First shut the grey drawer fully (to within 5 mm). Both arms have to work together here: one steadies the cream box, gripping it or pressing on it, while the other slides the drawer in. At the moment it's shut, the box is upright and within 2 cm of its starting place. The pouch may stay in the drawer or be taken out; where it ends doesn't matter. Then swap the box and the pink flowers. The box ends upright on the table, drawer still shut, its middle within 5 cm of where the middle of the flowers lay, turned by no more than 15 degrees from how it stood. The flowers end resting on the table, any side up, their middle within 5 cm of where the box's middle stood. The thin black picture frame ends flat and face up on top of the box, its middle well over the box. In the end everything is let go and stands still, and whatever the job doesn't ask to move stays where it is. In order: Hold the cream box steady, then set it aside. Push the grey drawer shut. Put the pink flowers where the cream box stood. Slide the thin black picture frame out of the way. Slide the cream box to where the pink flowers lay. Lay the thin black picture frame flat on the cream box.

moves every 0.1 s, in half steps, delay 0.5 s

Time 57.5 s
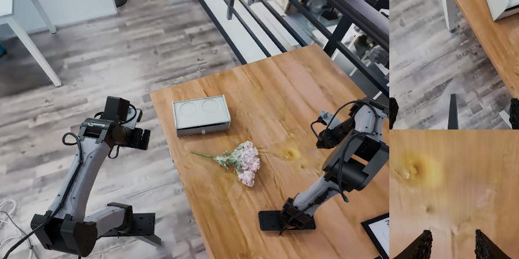C559 R624712353483598511595513528038 L447689349512591539597497477094

R440472570512516487500
R450474562513514489500
R452480562514516491500
R447486561510516492500
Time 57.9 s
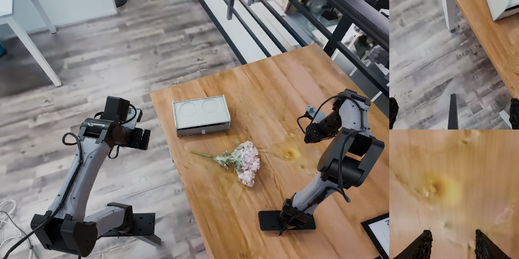C559 R612712358485599508596513526038 L447689349512591539597497477094

R437488569510516492500
R444488562513512493500
R444488558513514493500
R440486559513516493500
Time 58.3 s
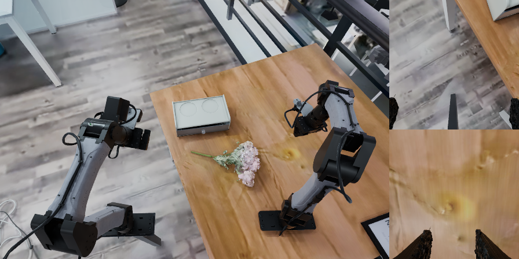C559 R603709365488599509596509526038 L447689349512591539597497477094

R431486569513516493500
R440488557513514495500
R440488553511514496500
R438488554511516496500
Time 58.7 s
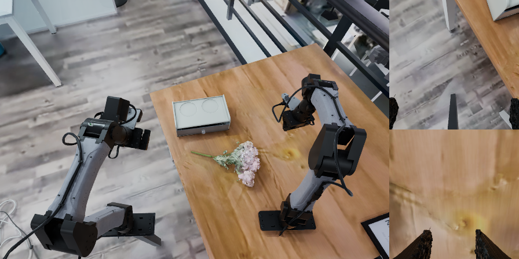C559 R593709371490599508597507525038 L447689349512591539597497477094

R426486562513516495500
R436490546511514496500
R434490542509514497500
R433490545509516497500
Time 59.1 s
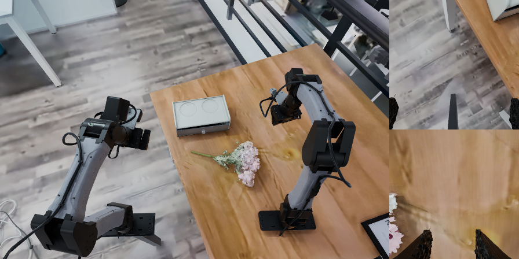C559 R583709378493599509597505523038 L447689349512591539597497477094

R425488552511516496500
R435490538509512497500
R433492532508512499500
R432492535508514499500
